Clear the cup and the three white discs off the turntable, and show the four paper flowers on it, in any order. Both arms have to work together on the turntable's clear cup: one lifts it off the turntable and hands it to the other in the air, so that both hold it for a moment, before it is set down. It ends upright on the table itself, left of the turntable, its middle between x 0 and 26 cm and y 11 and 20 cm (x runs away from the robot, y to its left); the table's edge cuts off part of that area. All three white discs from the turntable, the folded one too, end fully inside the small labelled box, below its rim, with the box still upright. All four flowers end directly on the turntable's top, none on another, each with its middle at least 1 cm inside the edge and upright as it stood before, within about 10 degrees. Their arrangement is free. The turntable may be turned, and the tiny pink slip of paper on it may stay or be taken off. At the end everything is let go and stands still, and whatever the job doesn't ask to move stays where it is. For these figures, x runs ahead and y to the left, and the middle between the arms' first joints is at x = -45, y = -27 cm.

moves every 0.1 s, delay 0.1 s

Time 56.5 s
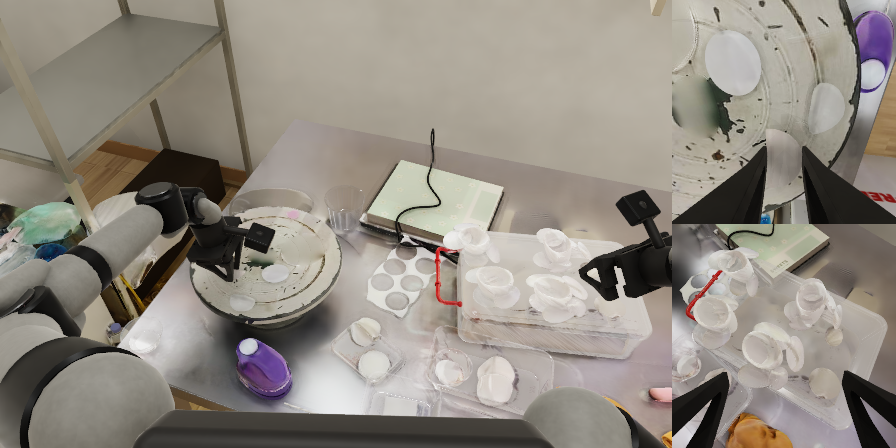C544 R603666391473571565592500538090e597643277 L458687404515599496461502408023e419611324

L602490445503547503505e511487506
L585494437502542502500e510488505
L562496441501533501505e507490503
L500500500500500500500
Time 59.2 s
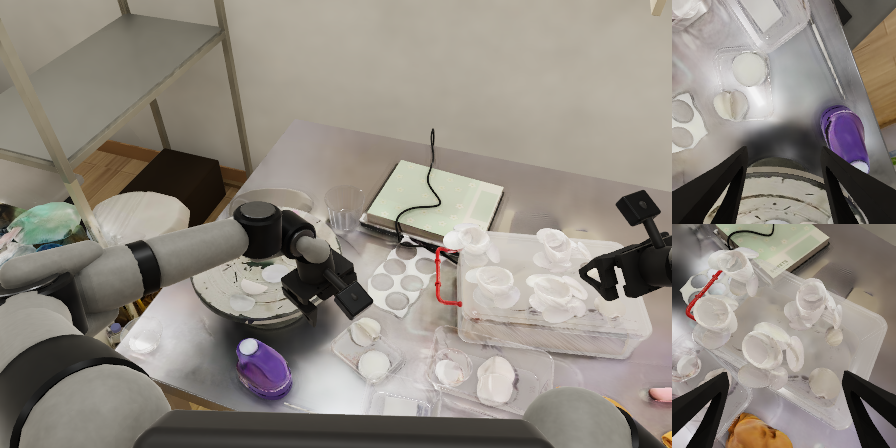C544 R603666391473571565592500538090e597643277 L490685383512599492427504432070e422606326

L490503511499487497505
L490503511499487497500
L491503511499487497500
L491503512499487498500
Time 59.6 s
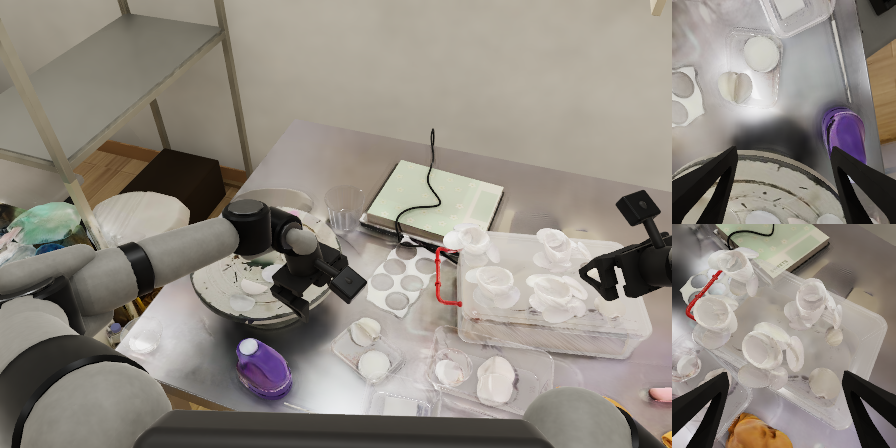C544 R603666391473571565592500538090e597643277 L487685388518598493440505420074e421608325

L490503512499487498500
L491503512499487497500
L491503511499487497500
L490504511498487497500
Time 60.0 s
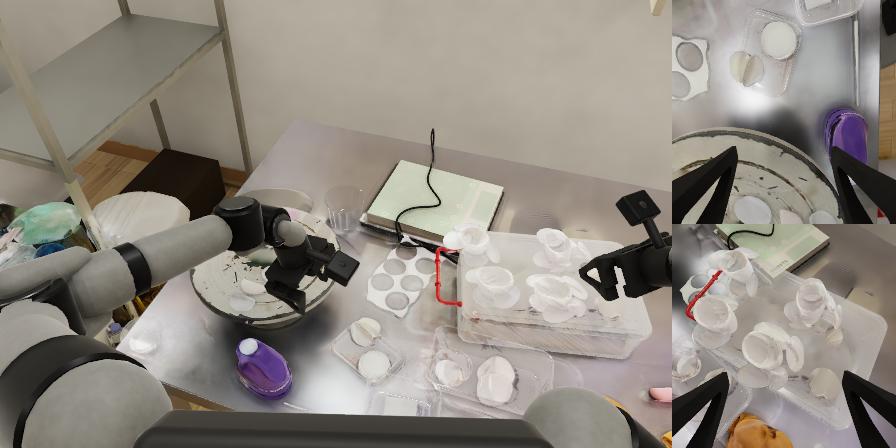C544 R603666391473571565592500538090e597643277 L484686393523597495456506411074e421609325

L490504511499487497500
L491503512499487497500
L493503510499488497500
L491503512499487498500
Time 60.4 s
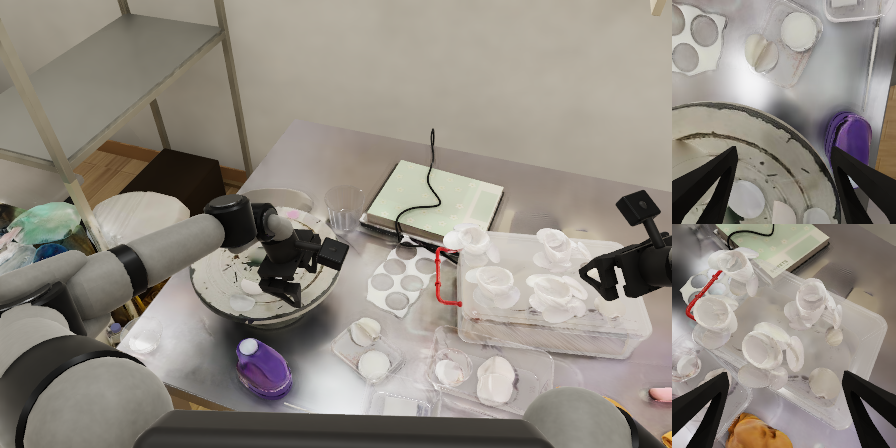C544 R603666391473571565592500538090e597643277 L479686398527596499473506404074e421610325

L493503511499487497500
L493503512499487497500
L493504511499488497500
L494504510499488497500
